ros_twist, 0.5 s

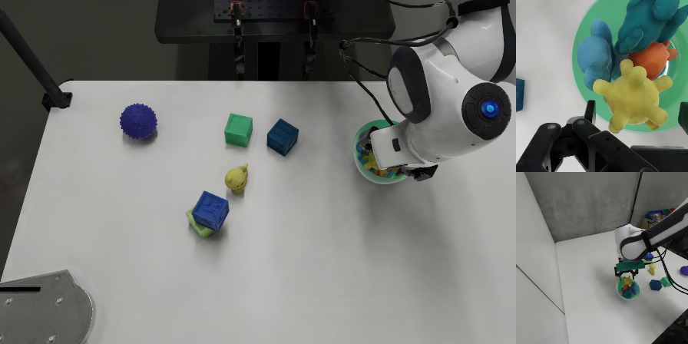R 560 194 101, -31 -8 -95, 49 84 -23, 79. Camera 956 -73 836, -46 1 -89, 2 100 0

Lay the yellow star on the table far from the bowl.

twist: {linear: {x: -0.004, y: -0.002, z: -0.004}, angular: {x: 0.00, y: 0.00, z: 0.00}}
gripper: {position: 0.079}
